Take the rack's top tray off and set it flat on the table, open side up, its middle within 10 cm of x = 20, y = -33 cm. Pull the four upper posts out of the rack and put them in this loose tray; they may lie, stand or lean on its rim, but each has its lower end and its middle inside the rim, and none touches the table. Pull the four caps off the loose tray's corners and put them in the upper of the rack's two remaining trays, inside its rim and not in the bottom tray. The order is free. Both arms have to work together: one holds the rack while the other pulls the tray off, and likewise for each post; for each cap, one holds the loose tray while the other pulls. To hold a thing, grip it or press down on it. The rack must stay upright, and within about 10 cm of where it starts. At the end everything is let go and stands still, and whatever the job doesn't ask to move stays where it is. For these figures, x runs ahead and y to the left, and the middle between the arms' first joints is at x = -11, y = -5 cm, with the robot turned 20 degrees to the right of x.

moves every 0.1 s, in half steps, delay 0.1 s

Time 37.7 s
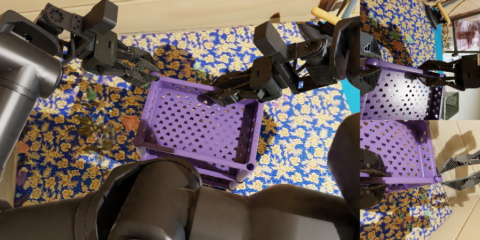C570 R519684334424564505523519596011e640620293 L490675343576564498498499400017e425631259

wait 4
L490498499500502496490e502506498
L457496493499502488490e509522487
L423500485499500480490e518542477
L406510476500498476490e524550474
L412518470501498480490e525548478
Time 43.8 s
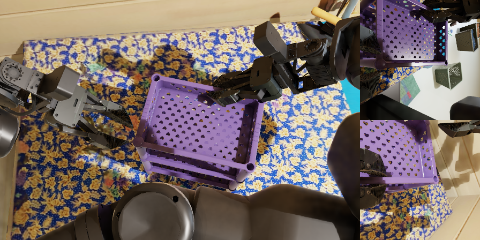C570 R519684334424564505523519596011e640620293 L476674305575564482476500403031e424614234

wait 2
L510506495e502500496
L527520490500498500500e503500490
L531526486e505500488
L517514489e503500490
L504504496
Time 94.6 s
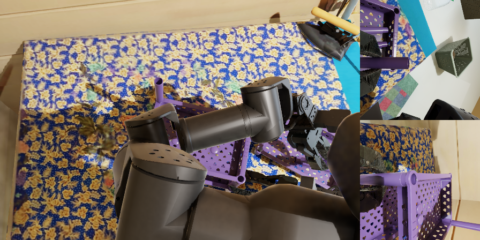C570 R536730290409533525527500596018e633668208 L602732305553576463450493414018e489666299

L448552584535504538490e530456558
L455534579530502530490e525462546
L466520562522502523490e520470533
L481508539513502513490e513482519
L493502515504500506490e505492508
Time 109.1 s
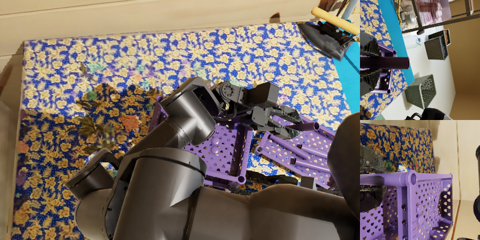C570 R536730290409533525527499596018e633668208 L587715319585549478471507405017e468671276

L555574452503526542490e565496576
L534572464509524543490e563488574
L515568483515520545490e559482570
L498560498517516543490e557478566
L487550515521512541490e550474559
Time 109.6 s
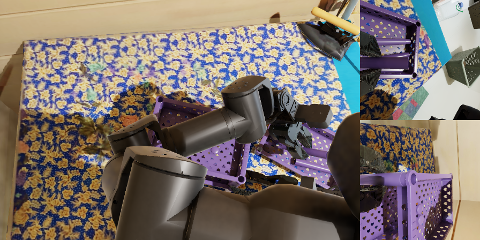C570 R536730290409533525527499596018e633668208 L593734311553579471453498412017e483669293

L480540525521510537490e544474551
L482526527520508529490e535476542
L482516529517504521490e524480530
L489508517509502511490e513488517
L497504508e506496506
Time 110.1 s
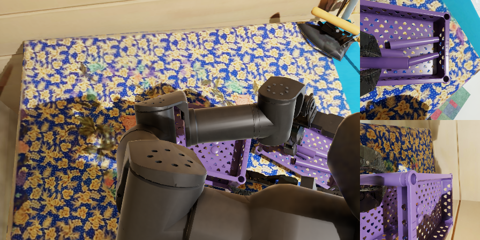C570 R536730290409533525527499596018e633668208 L588741317532593482449500414017e491664302

hold
hold
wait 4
L502522500e504504494
L500564500e513512485
L496578494e513514481
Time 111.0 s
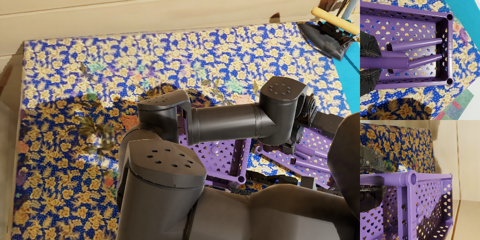C570 R536730290409533525527499596018e633668208 L588746319532593483449501414017e492664302

L491546491e507508487
L497512492
L500502496
L500502496
L498502496
L498502496
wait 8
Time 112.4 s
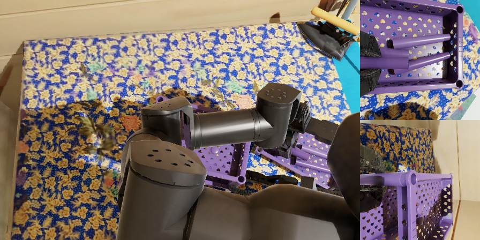C570 R536730290409533525527499596018e633668208 L588752318531593482449500414017e493665300

R498500500500500500525 L500502500500500500515
R498500500500500500525 L500502500500500500515
R498494500500500500522 L500502500500500500512
R494486502502500502509 L500500504502500500505
R494484504 L500500504
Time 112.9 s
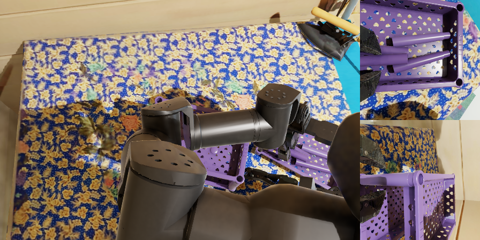C570 R537732290410536525527500596042e633668208 L588752317531593481449500414030e493665300

R494486504 L500498504
R494486504 L500498504
R494486504 L500498504
R494486504 L500500504
R492486503 L500500506
R494488502 L500498504
R496492502 L500498504
R496494502 L500498504
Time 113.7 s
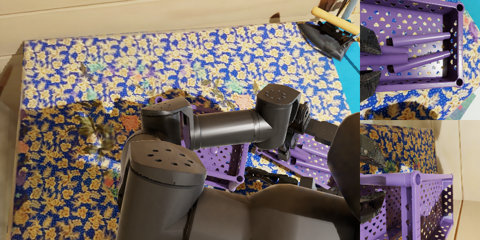C570 R537731290410535525527500596042e633668208 L587752317531593482449500414031e493665300

R496494502 L500500504
R496494502 L500500504
R496494502
R498494502
R498496500
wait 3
L502482504e500496506
L502444506500500502500e497490514
L507396508e494484522
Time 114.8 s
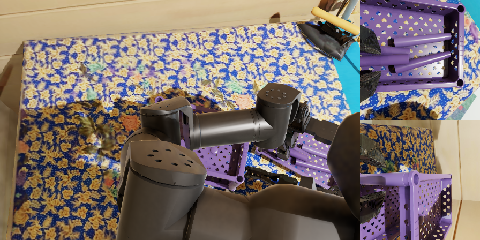C570 R536730290410534525527500596042e633668208 L586749318529594482450499414031e493664301

L512368505e490480527
L508374499e490480525
L506412496e493486519
L506462498e497492508
L502490500
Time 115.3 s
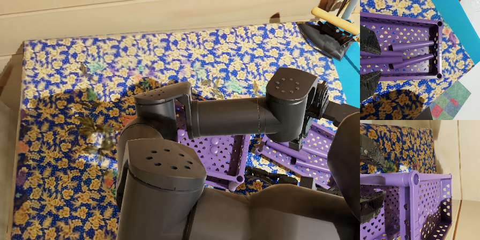C570 R536730290410534525527500596042e634668207 L587725318530594482449500414031e491661305

L502496500
L502496498
L502496498
L502496498
L502496496
L504496496
L504496498
L502496498
L502496496
L504498496
L504498498
L502498498
L504496496
L504496496
R528490494e517488491 L504496496
R585466480498502500500e554460468 L504496496
R624448469e581434454 L504496496
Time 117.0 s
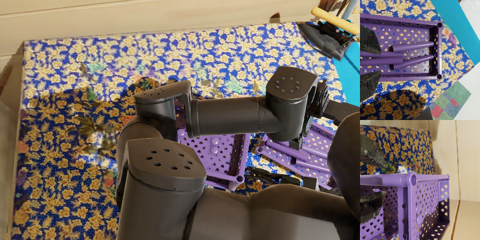C570 R543726289409533526527500596042e637665206 L587725318530594483450500414031e491661306

R602456469500498496500e570440465 L504496496
R547480479e533470486 L504496496
R514498493 L502498498
hold
hold
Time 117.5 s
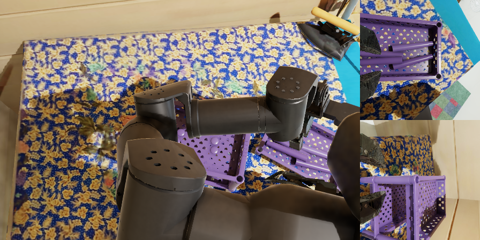C570 R555720285409534525526500596042e646657200 L587725318530594482449500414031e491661306

hold
hold
hold
hold
hold
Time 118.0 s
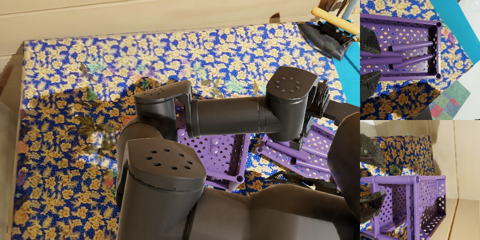C570 R555720285409534525527500596042e647657200 L587725318530594482449500414031e491661306

hold
hold
hold
hold
hold
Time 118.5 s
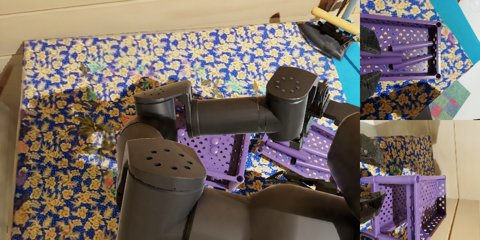C570 R555720285409534525527500596042e647657200 L587725318530594482449500414031e491661306

hold
hold
hold
hold
hold
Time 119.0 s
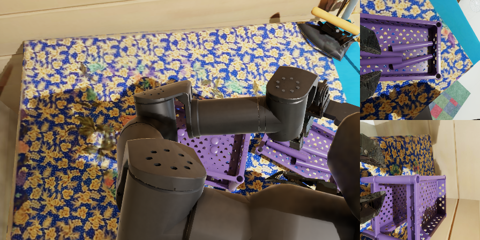C570 R555720285409534525527500596042e647657200 L587725318530594482449500414031e491661306

done
